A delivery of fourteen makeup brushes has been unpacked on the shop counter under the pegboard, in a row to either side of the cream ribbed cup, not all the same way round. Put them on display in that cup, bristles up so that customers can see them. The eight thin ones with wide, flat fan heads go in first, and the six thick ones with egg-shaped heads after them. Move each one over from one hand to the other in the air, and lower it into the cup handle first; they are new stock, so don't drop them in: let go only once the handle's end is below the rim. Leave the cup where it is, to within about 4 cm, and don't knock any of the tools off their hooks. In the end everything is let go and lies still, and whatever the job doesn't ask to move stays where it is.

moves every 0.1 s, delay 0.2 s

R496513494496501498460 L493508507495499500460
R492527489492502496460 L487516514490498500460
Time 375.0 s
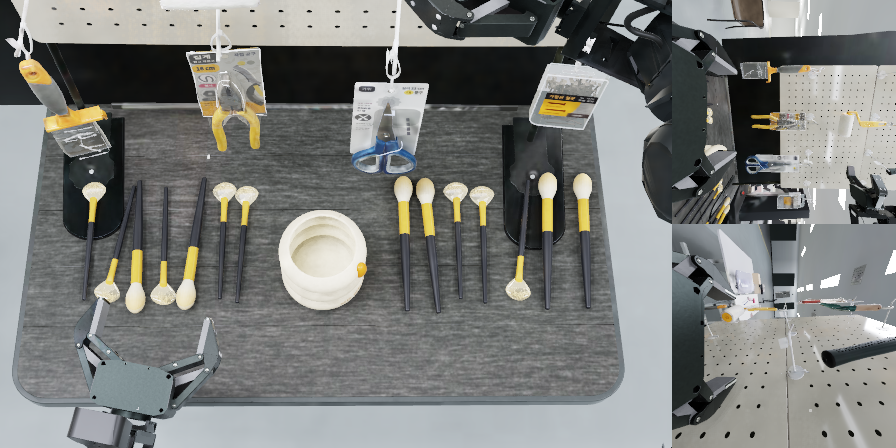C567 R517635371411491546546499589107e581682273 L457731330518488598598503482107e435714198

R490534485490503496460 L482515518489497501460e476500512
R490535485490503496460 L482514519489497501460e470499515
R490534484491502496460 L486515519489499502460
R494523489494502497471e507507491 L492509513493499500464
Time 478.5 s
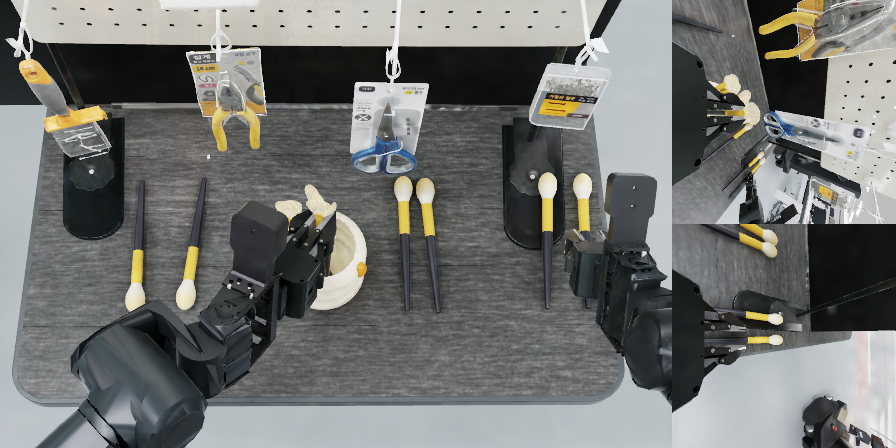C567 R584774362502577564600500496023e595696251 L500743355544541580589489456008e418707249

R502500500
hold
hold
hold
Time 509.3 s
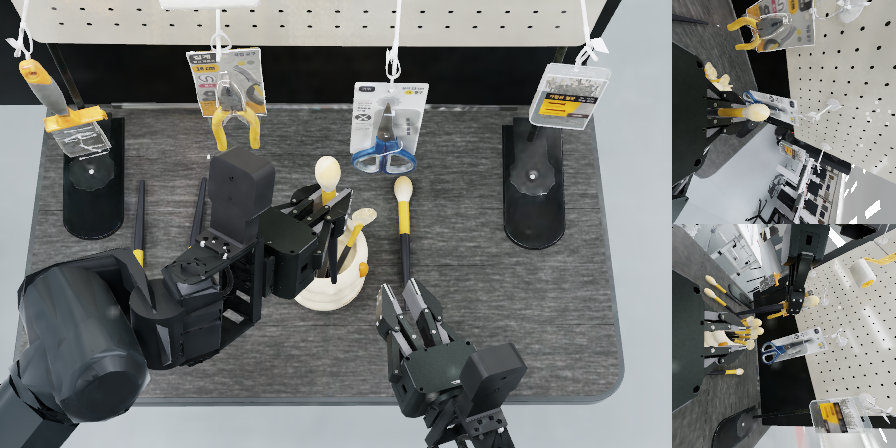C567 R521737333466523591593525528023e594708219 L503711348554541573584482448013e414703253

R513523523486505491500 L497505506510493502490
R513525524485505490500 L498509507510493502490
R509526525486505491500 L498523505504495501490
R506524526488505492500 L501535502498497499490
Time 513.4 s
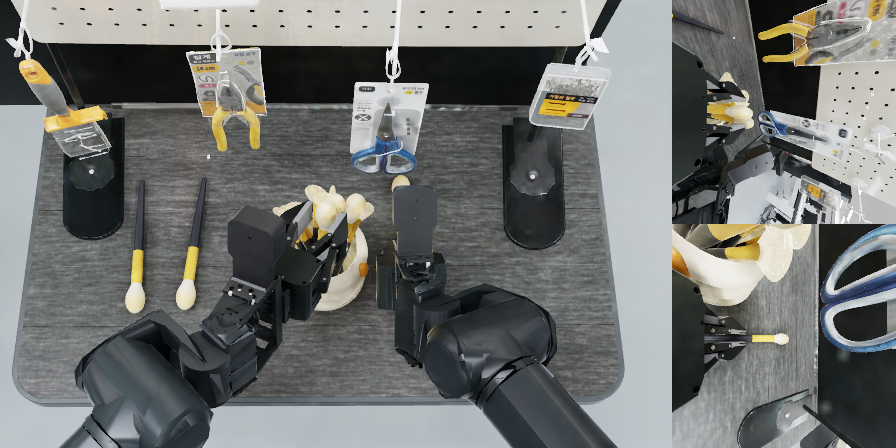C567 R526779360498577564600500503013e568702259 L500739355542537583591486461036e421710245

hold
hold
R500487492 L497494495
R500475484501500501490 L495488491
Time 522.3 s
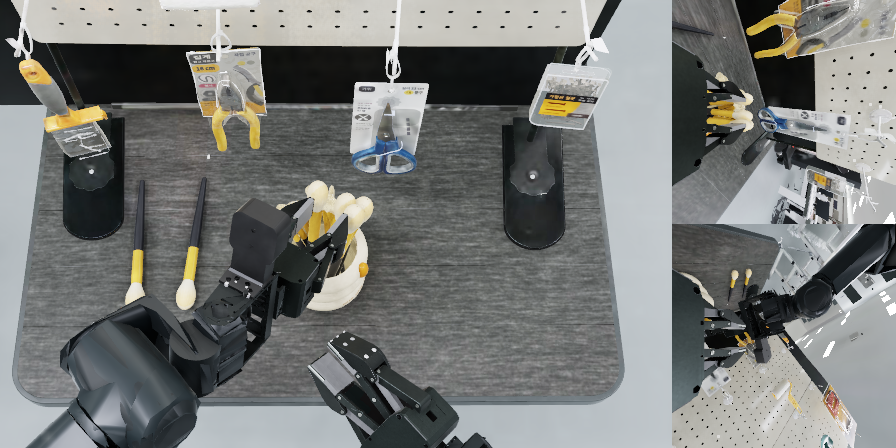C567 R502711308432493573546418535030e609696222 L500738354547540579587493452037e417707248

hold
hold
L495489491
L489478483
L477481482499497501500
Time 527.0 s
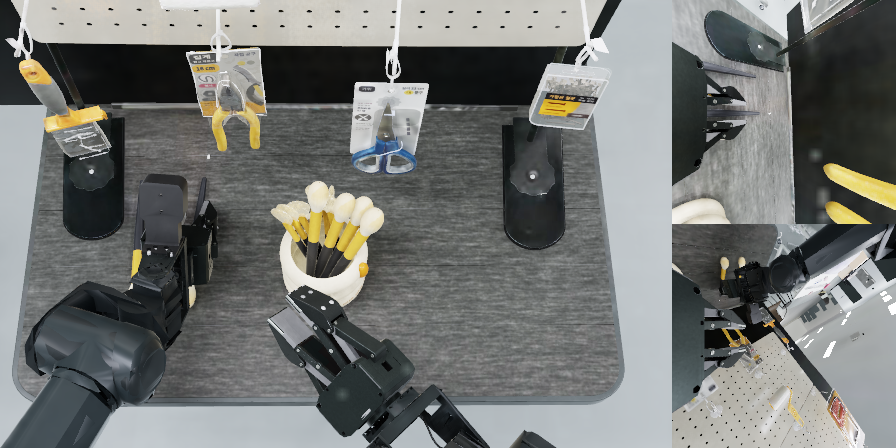C567 R492710319432493573546418535030e599703230 L457775372506560580600500493024e426706255

L501508499499500500500
L500507499
L500507499499501500500
L500505500
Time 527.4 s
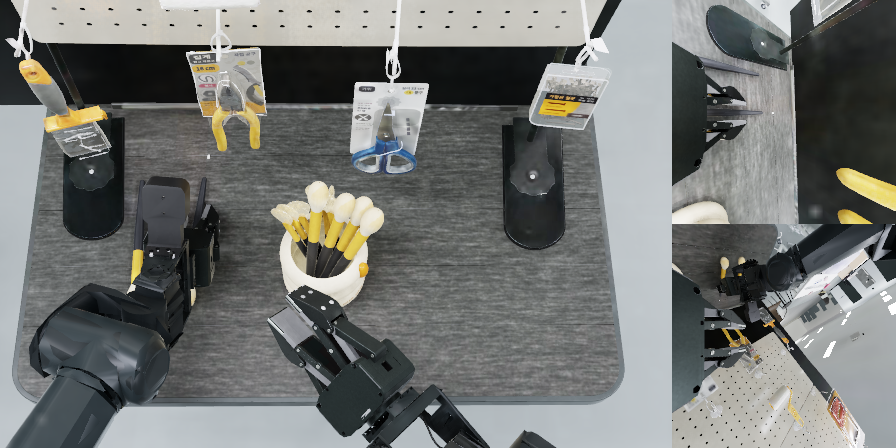C567 R492710320432493573546418535030e599703230 L457778371506561579600500493024e427706256

L500501500499500500476
L500499500500500500476
L500500500500500500486
L499500500500499500489e496497503
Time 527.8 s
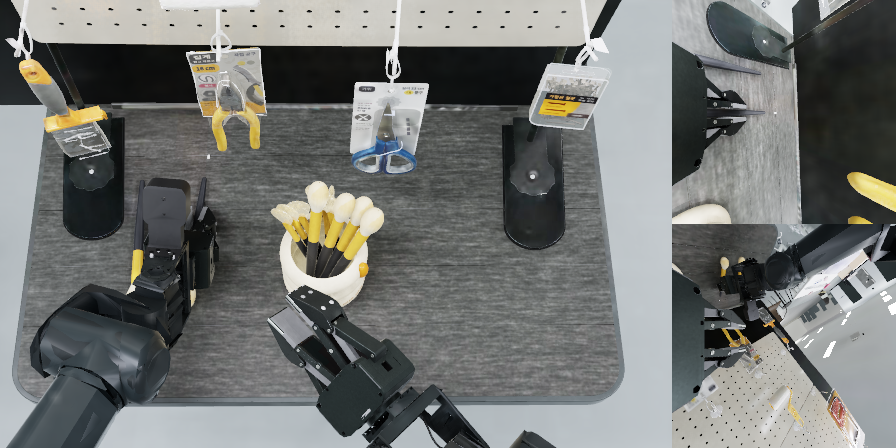C567 R492710320432493573546418535030e599703230 L457779371507562579600500492012e427706257

L499501500500500500489e496497503
L499500501500501501489
hold
L500487492
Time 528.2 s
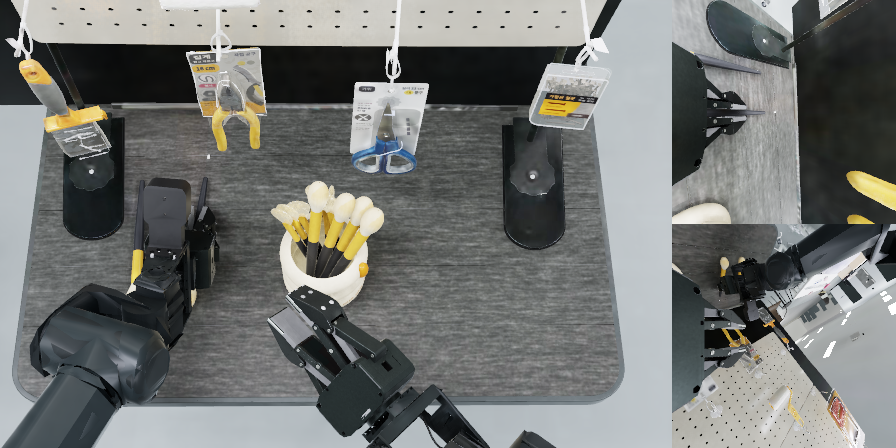C567 R492710320432493573546418535030e599703230 L457779371507562579600500491012e426705256

L501475484499499499490
L506468473496500495490
L512468464493501491490
L514465461491502489490
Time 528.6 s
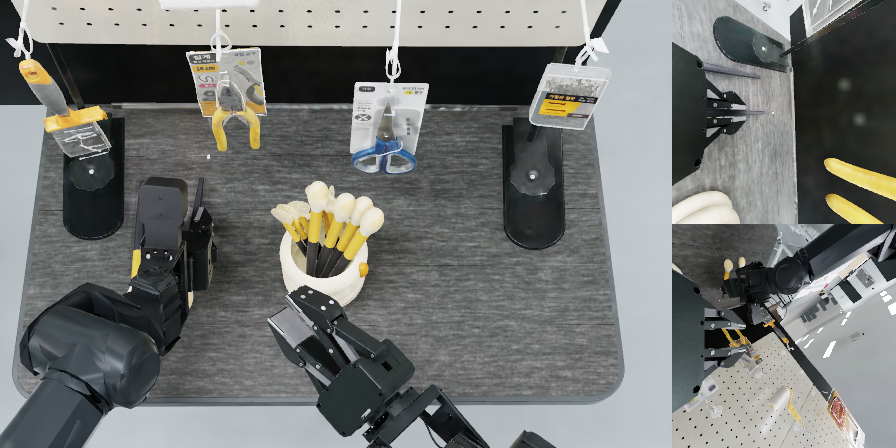C567 R492710320432493573546418535030e599703230 L459769364508565575600495493012e418706251

L515464460490502488490
L517464467489501487490
L519466472489501486490
L521467481489501485490
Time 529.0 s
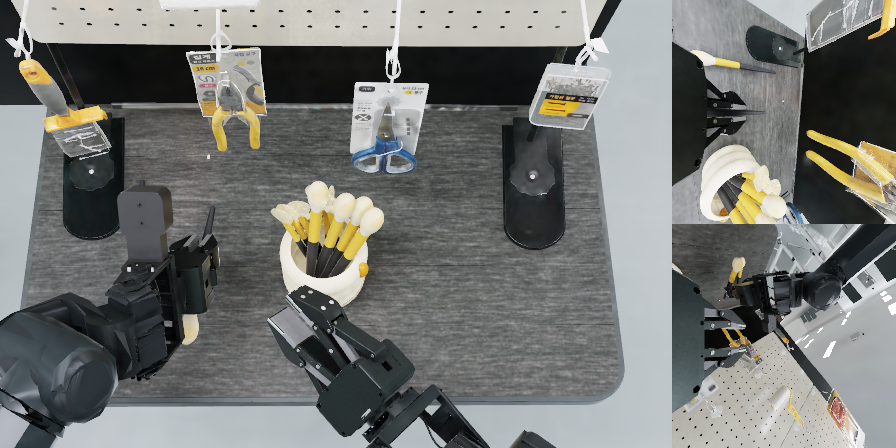C567 R492710320432493573546418535030e599703230 L464757350520573565598479493012e412706245

L522470486488501485490
L523470492488501486490
L522470496489500486490
L523471497488501486490e517500517
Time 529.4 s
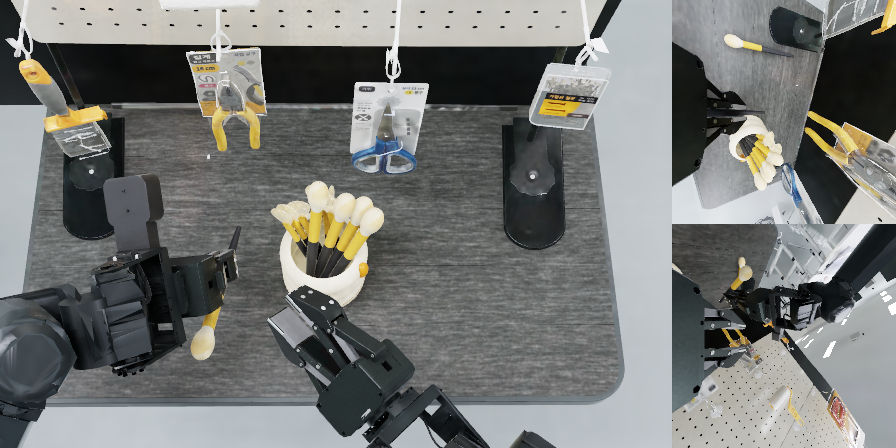C567 R492710320432493573546418535030e599703230 L473745343536578551591459497012e413706246

L523472496488501486490
L524471497488500485490
L524472495488501485490
L524472495488501486490
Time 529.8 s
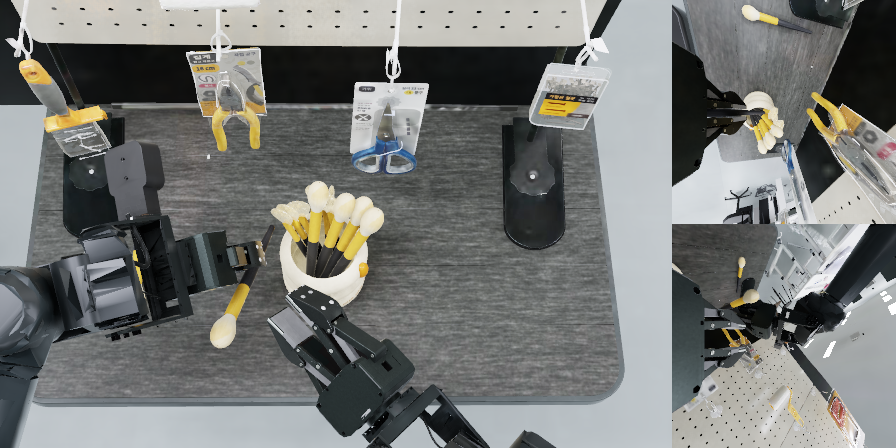C567 R492710320432493573546418535030e599703230 L482733340552577537581442506012e419705252

L523472496488501486490
L522475496489501487490e498492512
L520479495490501489490e494492510
L510490496494501495490
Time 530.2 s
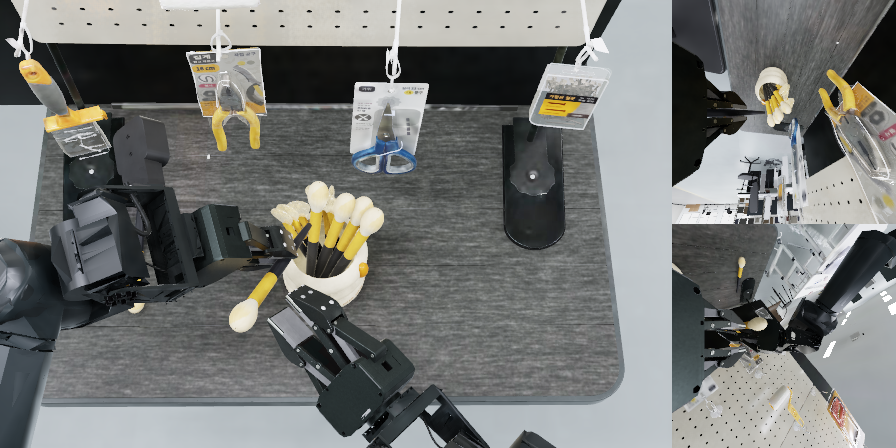C567 R492710320432493573546418535030e599703230 L492722338568569524567428517012e422704257

L504498498
hold
hold
hold
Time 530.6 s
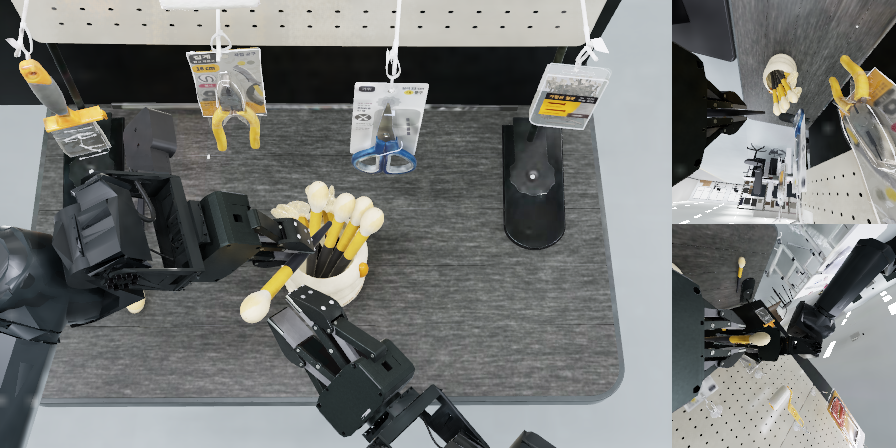C567 R492710320432493573546418535030e599703230 L494719338571567521564426520012e421703258

hold
hold
R495500506
R491499512
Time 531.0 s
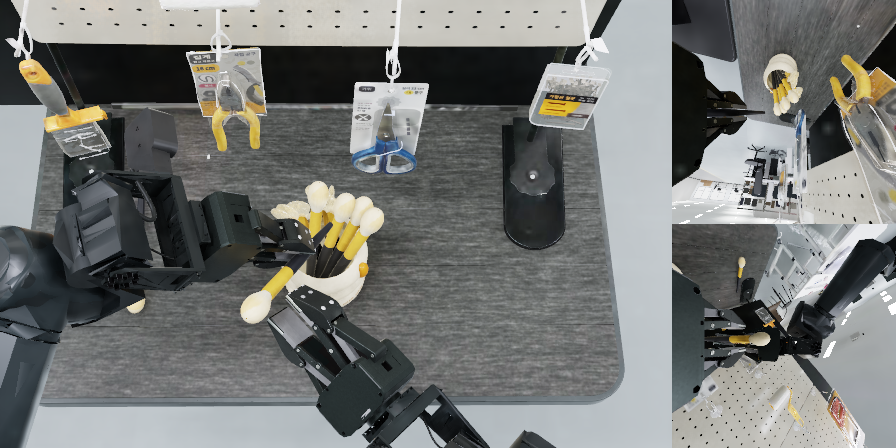C567 R492710320432493573546418535030e599703230 L494719337571567520564426520012e421703259

R491499513
R493499511
R494500508
R495499506
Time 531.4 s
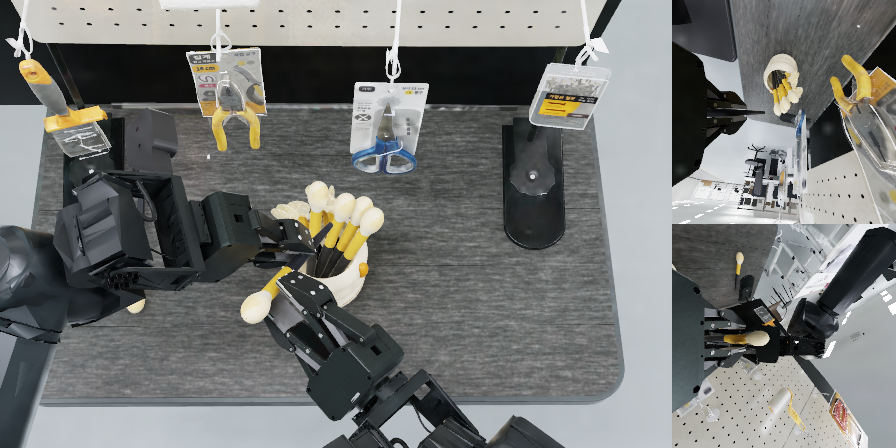C567 R489710325432493573546418535030e596704233 L494719337571567520564426520012e421703259

R496500506
R496500506
R496500505
R496500503500500499470
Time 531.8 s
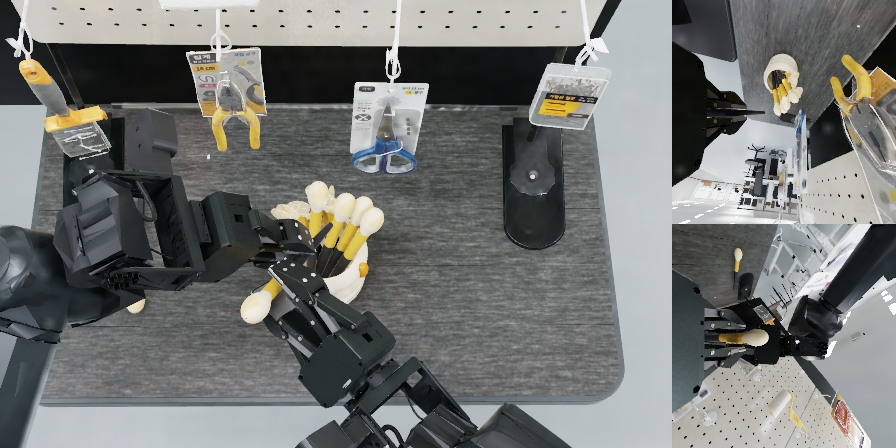C567 R487710327432493573546418535030e594705235 L494719337571567520564426520012e421703259

R497500502500500499470
R499500501500500500481
R500500500500500500488
R500500500500500500488
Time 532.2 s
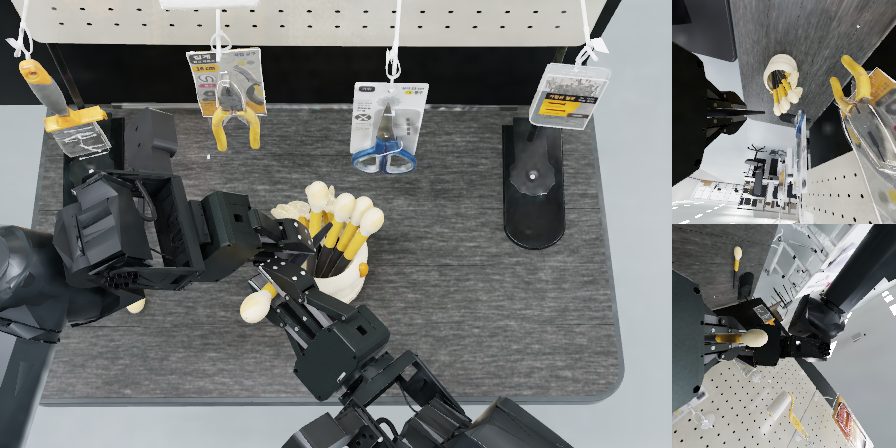C567 R487710328432493573546418535013e593705236 L494719337571567520564426520012e421702259

R500500500500500500488
L499498499500500500514
L498497499500500500513
R501499503496501502490 L487492497500500500510
R503499506492502505490 L475489496e475491496
R504496509490502507490 L465494500503499503500e469489495
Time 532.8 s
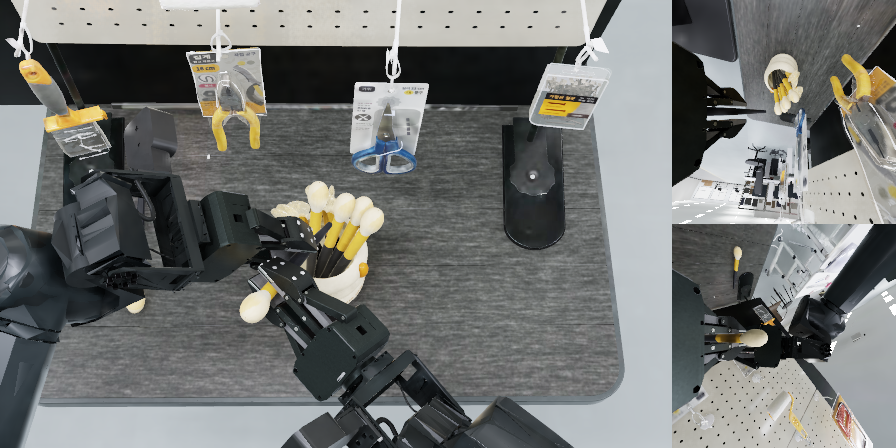C567 R487710328433495574546419537013e592705236 L493717336572567519564426520023e419702258

R504497510489502507490 L461502502505499506500
R504496509491502506490 L467503503504499506500
R504497508490503506490 L470512507505498508500
R505498509489503507490 L473521510508498511500
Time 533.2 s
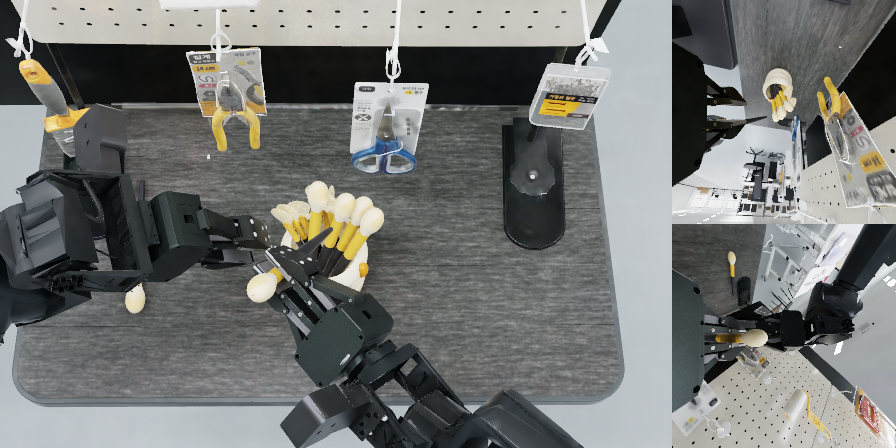C567 R488710332435499576555430546013e591706236 L479716337568570523568428517023e410699256

R503496508490502507490 L476522509507498510500
R504497509490502506490 L476521508506499509500
R504496509489503507490 L473523510507498510500
R505496508490503506490 L475521509507498509500
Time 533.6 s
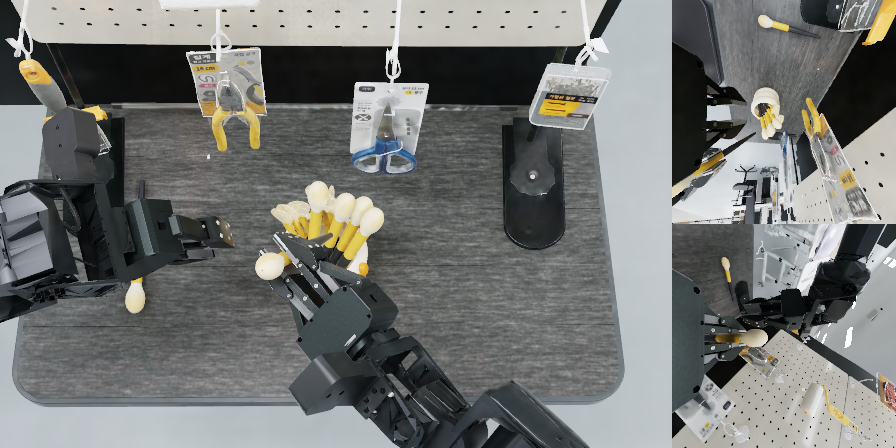C567 R490710335437506577562444555013e589707235 L470724341557576532577437511023e407698255

R504496508490502507490 L476520508507498509500
R505497510489503507490 L474522509508498511500
R504497509491503506490 L476520508506498510500
R504496508491502507490 L477521507506499509500
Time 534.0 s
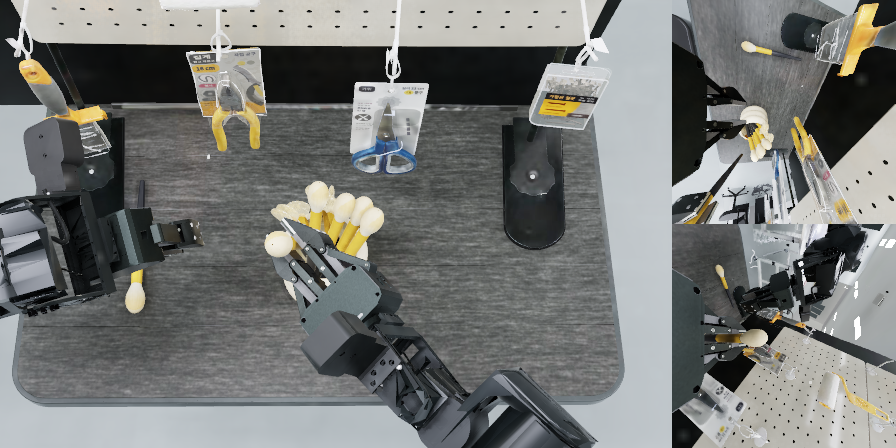C567 R492709339439513578569459560013e586708235 L460733345545579543585448507023e405698252

R505497509489502507490 L475523510508499510500
R505496509490503506490 L477522507506498510500
R504495509490503507490 L480522507506498510500
R504495510489503508490 L479525510508499511500
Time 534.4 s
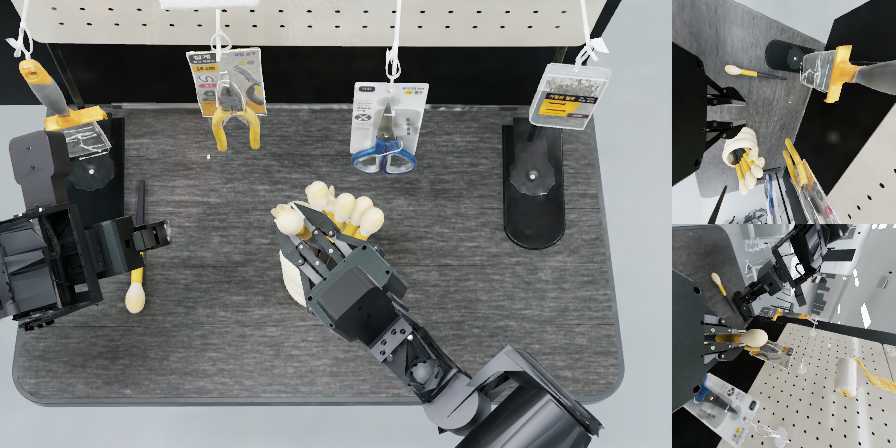C567 R493709342440519578574475563013e583710236 L450742349533579551591460504023e403698249

R505495510491502506490 L482523508506499509500
R504507510492502505490 L485525509506499509500
R504520510491503505490 L485528514507498511500
R503524508492502504490 L489528510506499510500
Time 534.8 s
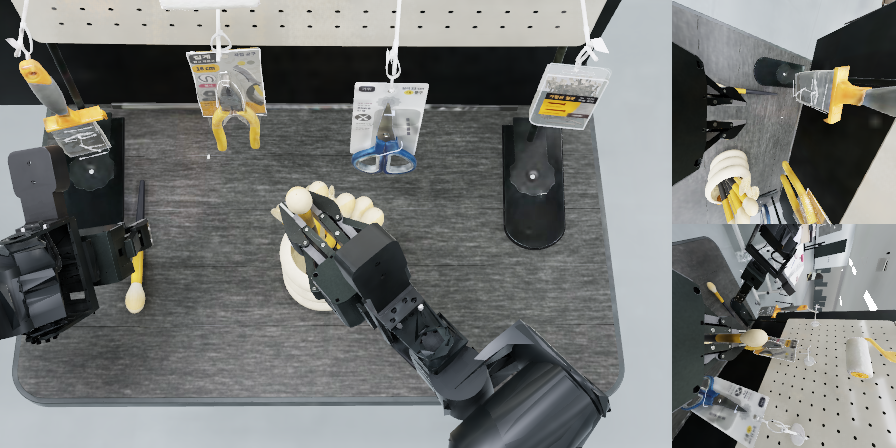C567 R494709345441524577577490563013e579711238 L443750355521576561596472502023e402699247

R502528504495501501490 L495527512505499508500
R501534503 L495528515506499509500
R499537500 L498526516506499508500
R499527499e504499500 L499517510504499505500
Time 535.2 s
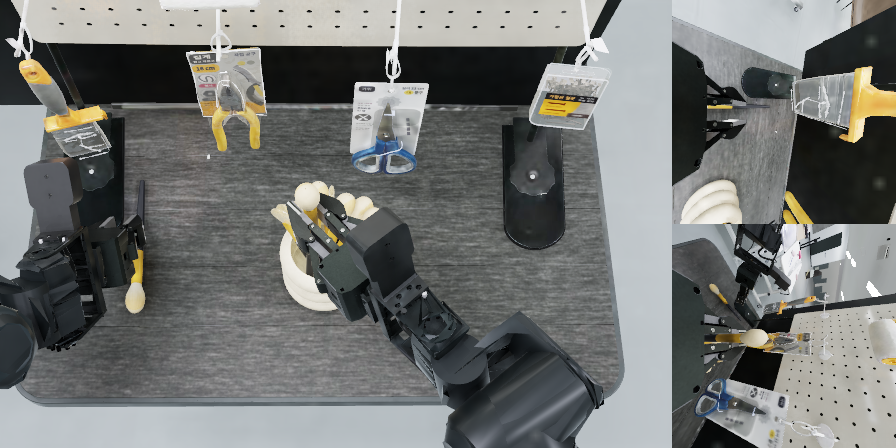C567 R495720348441528576579497562013e577711237 L438761361509572569599486502023e405701247

R499521499e505498503 L500514509503499505500
R501519501 L499513511503499505500
R501521500499500498490 L501514510503500504500
R500516499 L500510508503500503500
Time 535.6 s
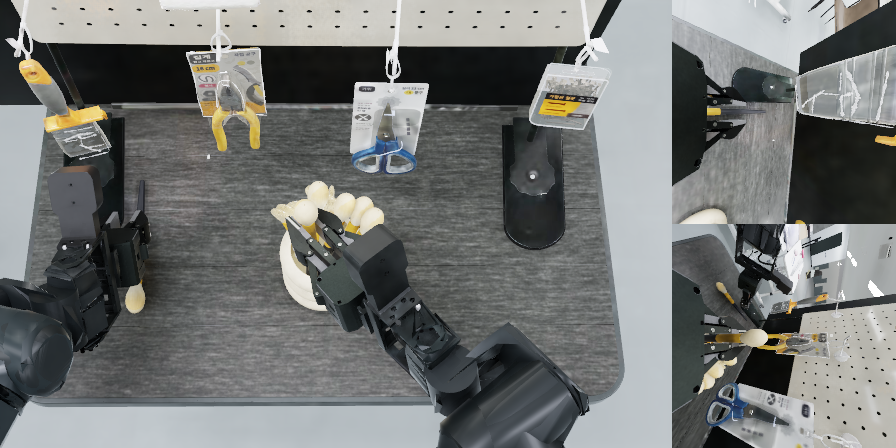C567 R495729348441528576579497562013e577711237 L438768365502569573600494503023e410703250

R499512499 L500509506502500503500
R499510500 L500507506
R499510499 L500505505501499502500
R499509499e503498504 L499504505502499502500
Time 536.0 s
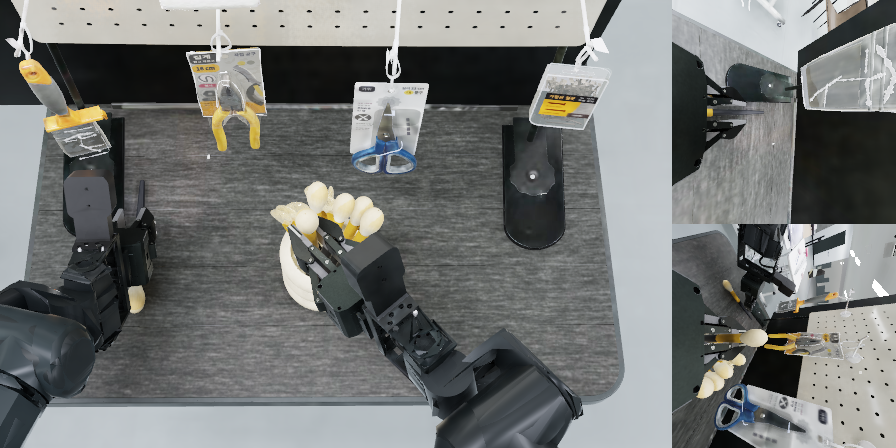C567 R495734348442530576579497562013e577711237 L438772368500567574600497503023e414703252

R499509499e504497504 L501506505502500502500
R501508500 L500506504
R501505500 L500502503
R501502500 L500500502
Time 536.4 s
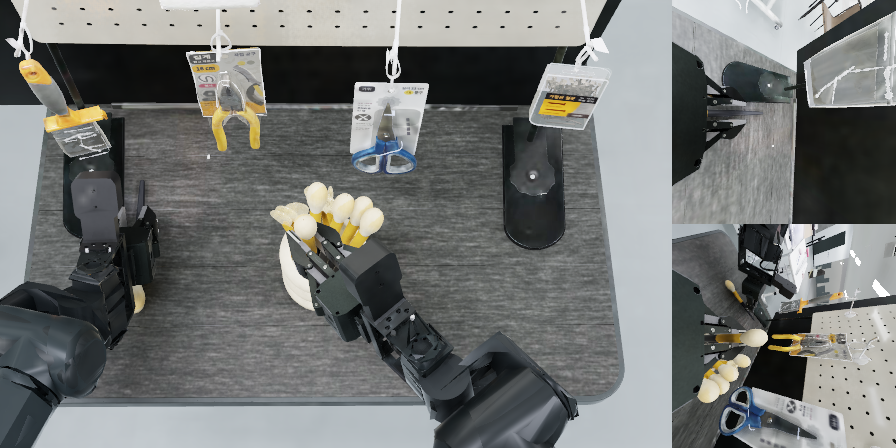C567 R494737348441530575578497562013e577711237 L438774369498565576600500503023e416704253

hold
hold
hold
hold
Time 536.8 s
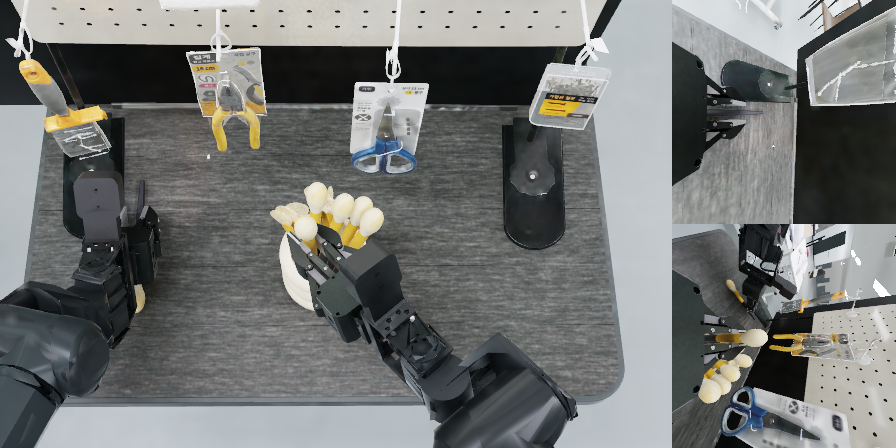C567 R494737348441530575578497562013e577711238 L438775370498565576600500503023e417704254

L500502501501500501500
L500505501
L500508500
L499508500
L500507500
L500507500500499500500
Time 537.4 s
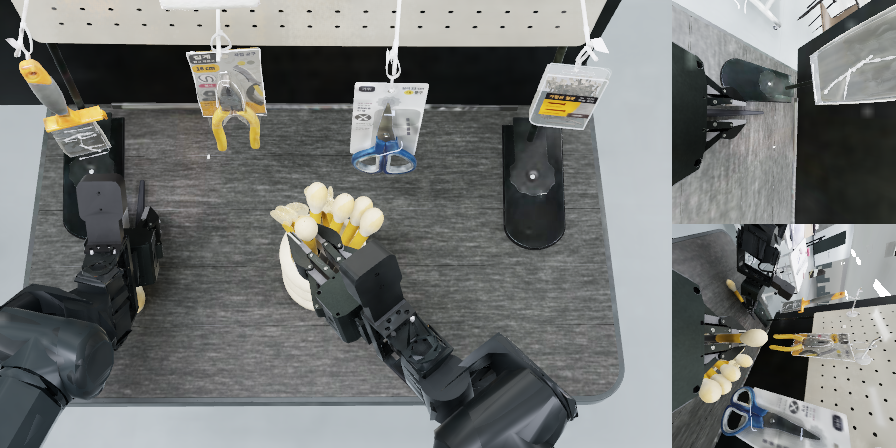C567 R494737348442530576578497562013e577711238 L438777370497564577600500503023e418704254

R500500500499500500525e504497504 L500504501500499500477
R500500500499500500525e505497505 L500502500500500500477
R500499501500500499520 L500499501500500500487
R500500500500500500506 L500499500500500500489
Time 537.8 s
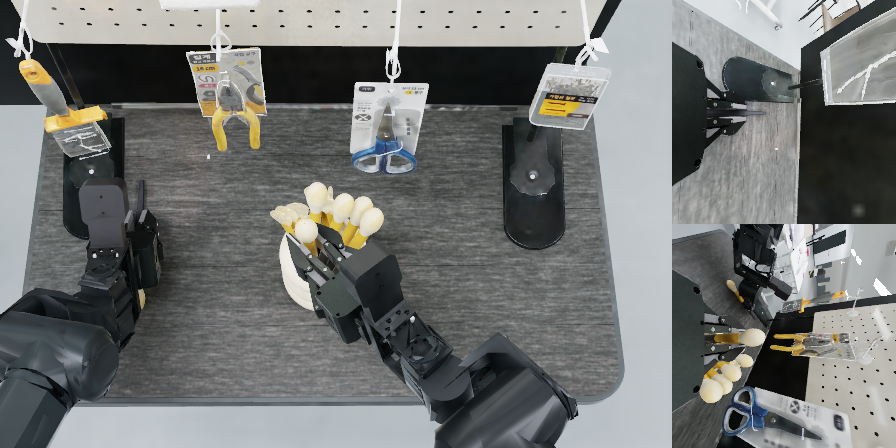C567 R494737348442530575579497562032e578711238 L438779370497564576600500504012e419704255

L500500500500500500489
L499500500500500500489
hold
hold
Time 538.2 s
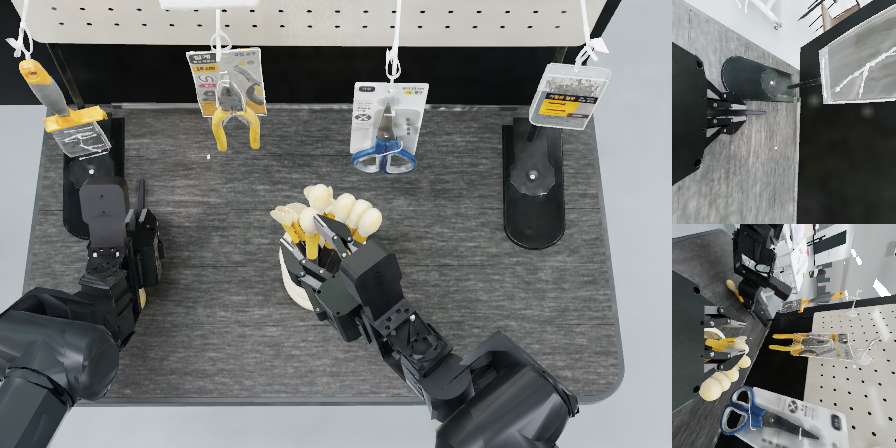C567 R494737348442530575578497562037e578710239 L438779370497564577600500504012e419704255

hold
R505491494 L501487492
R510482487 L503475485499500499490
R510477484505499498500 L507471479497501496490
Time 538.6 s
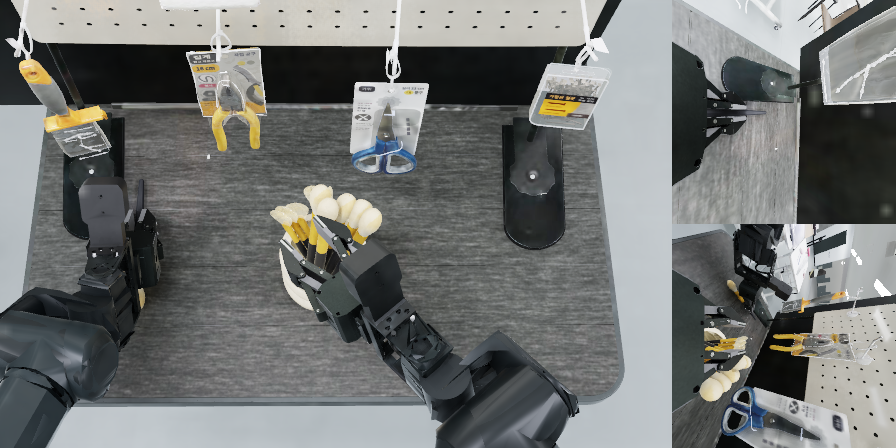C567 R495735347442531575578497562037e581710237 L438775368497565576600500504012e416704252

R507480483509499496500 L511474476496501494490
R504483482509498495500 L511476476496501493490
R499488484509497495500 L513478476495502492490
R498491488510497495500 L513477476494502492490
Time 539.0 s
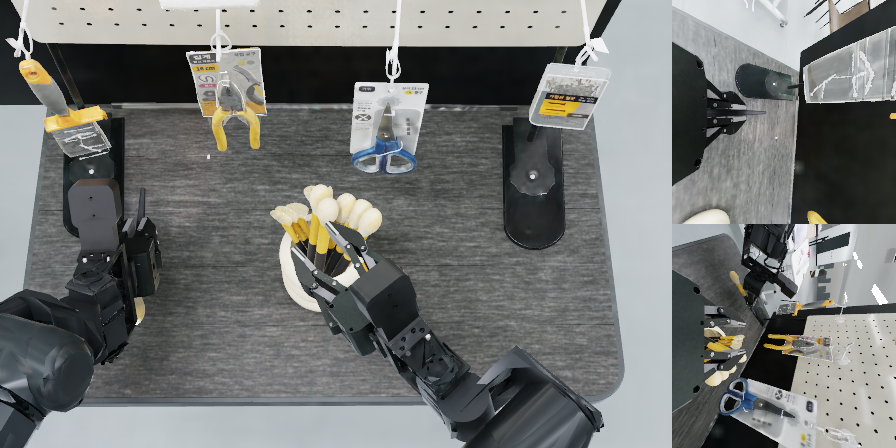C567 R498728341442526577577488562037e586709234 L442766360502569572600493503012e409703247

R496493488509497495500 L514476477494501492490
R498496492505499496500 L508485487497501495490e498502492
R497494492507499496500 L511485489496501494490
R497493490510498495500 L518481484493501491490
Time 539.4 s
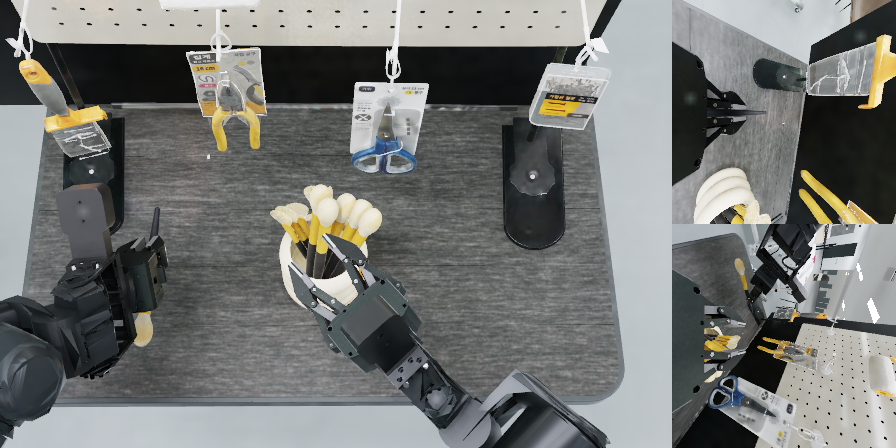C567 R497725337442521578574475562037e590708232 L447758352511573567599483502012e405703243

R496493488510497495500 L520476486493501490490
R496493488510497494494 L521477490493501490490
R496491487512497494494 L525476492492502488490
R496492489510497495495 L520478497494502490490
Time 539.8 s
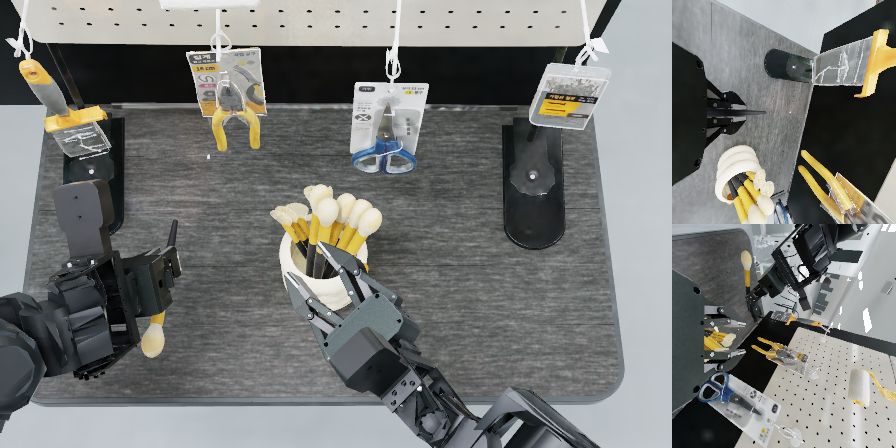C567 R496722334441515579570460559036e592707232 L455751345522579557596471503012e406703243

R496492489510497495500 L519479499494501491490
R496489488512497494500 L525478497492501489490
R497492490509498495500 L522481499494501490490
R497492490509497495500 L520481500494501491490
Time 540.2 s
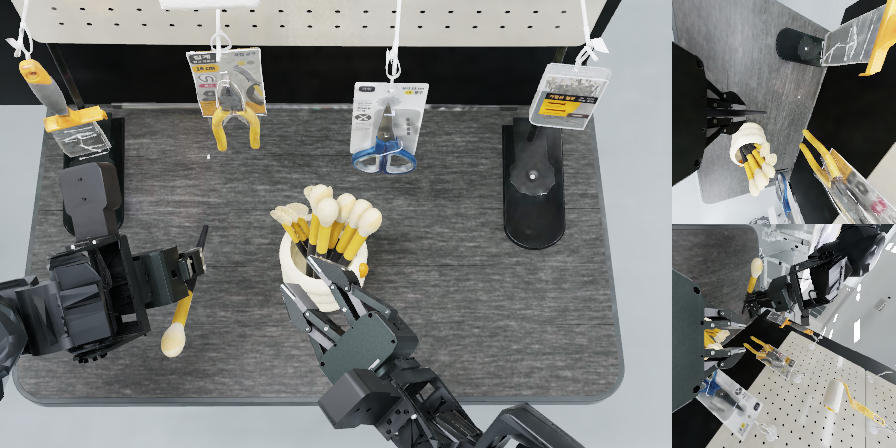C567 R495718329439507579564445554031e595705231 L466742342536580547590456505012e409703247

R496489488512497494500 L524479497491502489490
R497491490510498495500 L521481499494502490490
R496492489510497495500 L521482500494501491490
R496490488512497493500 L526480497491502489490
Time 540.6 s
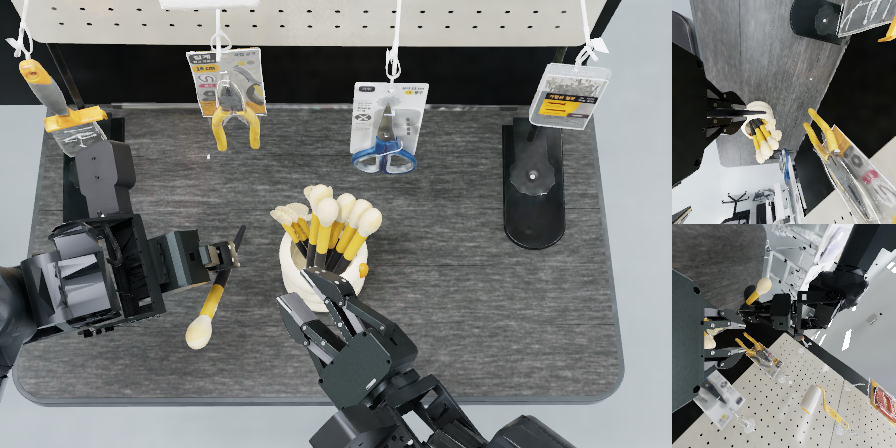C567 R494715326437501577557433548031e597704231 L474735341549579538583445507012e413703252

R497492490509498495500 L523482498493502491490
R497492491508498496500 L519484498494501492490
R497493492508498496500 L520484497494501491490
R497493493507498497500 L520485498494502492490
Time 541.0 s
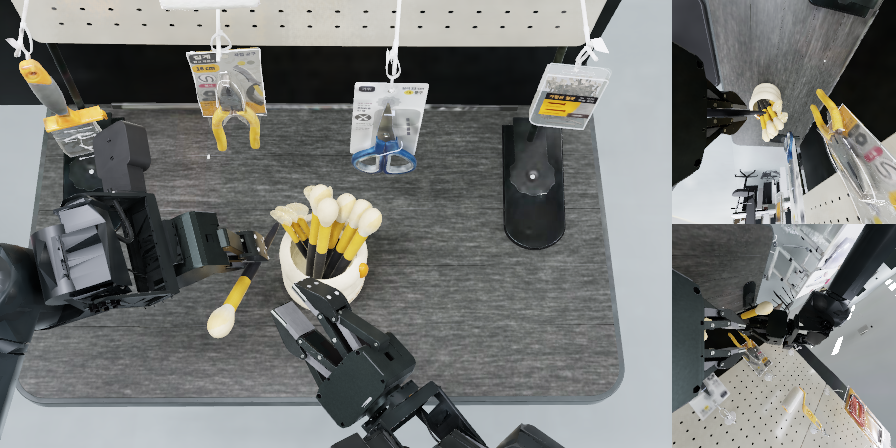C567 R493712322434496575550423539031e599702231 L483728339560575528575436513012e417702256

R498495494505498498500 L515490499495501494490
R499497497503499499500 L512491499497501495490
R499498499 L510493498497501496490
R499498499 L509493499497500497490
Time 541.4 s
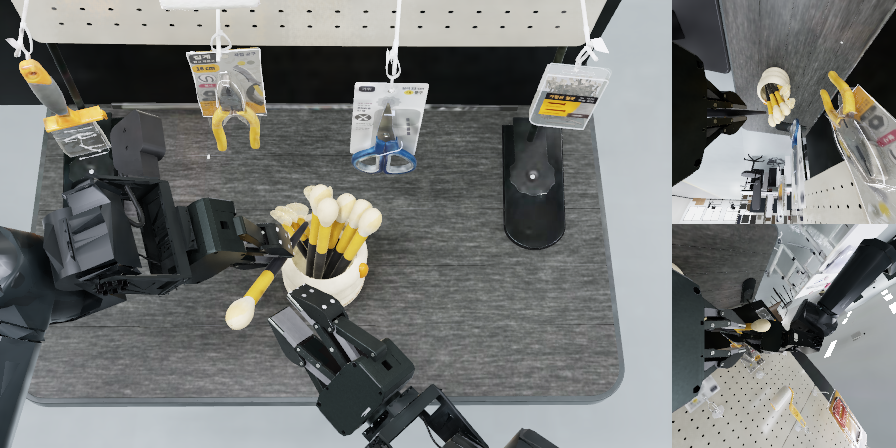C567 R492711320433493573546418534031e600701232 L489723338567571522569429516012e419702258

L508494499498500497490
L507495499498501497490e495496503
L507495499498501497490e494495504
L505496500498500498490
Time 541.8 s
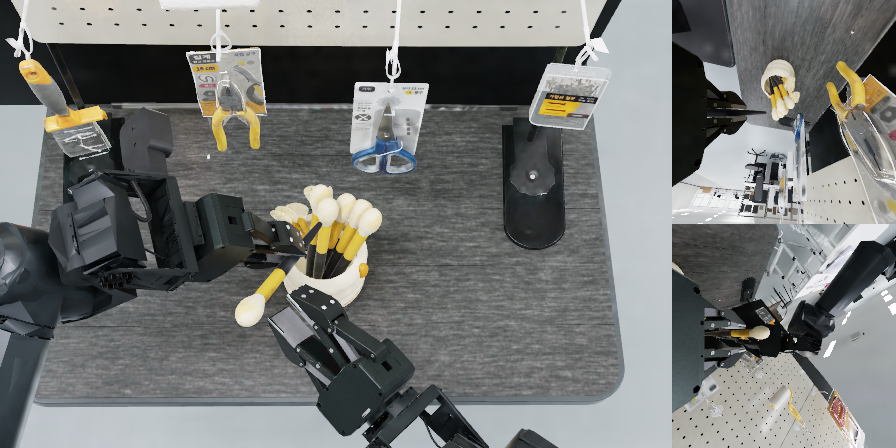C567 R492711320433492573546418534031e600701232 L493720337571568519565427518012e420702259

L506496499
L503498499
L502498499
hold
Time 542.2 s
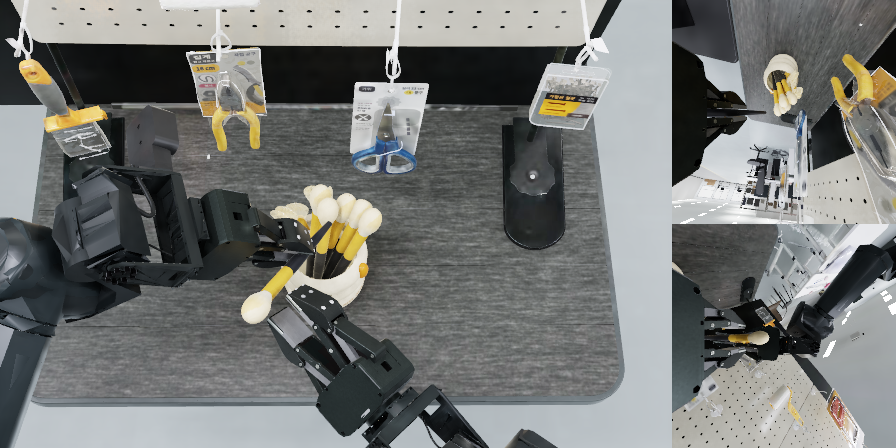C567 R492710320433492573546418534031e600702232 L494719337572567518564426519012e419701260

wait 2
R496500506
R492500511
R492500513
R493500511
